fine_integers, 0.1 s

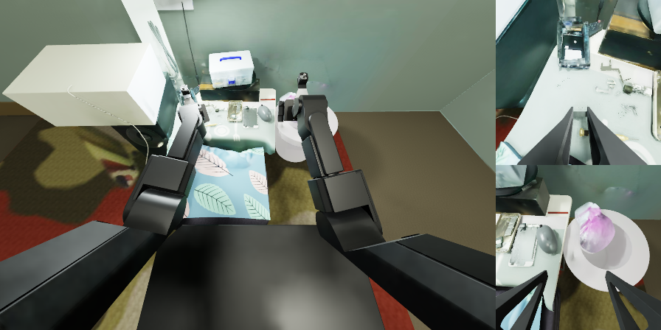R 676 -139 103, 67 0 -74, 0 -100 1, 87. L 726 251 38, 66 24 -71, 34 -94 1, 21. Base. Camera 218 26 514, 50 1 -87, 0 -100 -1
67637,-13903,10289,29240,23,11342,8706,72632,25067,3788,-27529,-4920,-11321,2090,0,0,0

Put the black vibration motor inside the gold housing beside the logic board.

67638,-13894,10307,29251,27,11354,8724,73435,23820,4274,-27582,-3988,-11732,976,0,1,-2
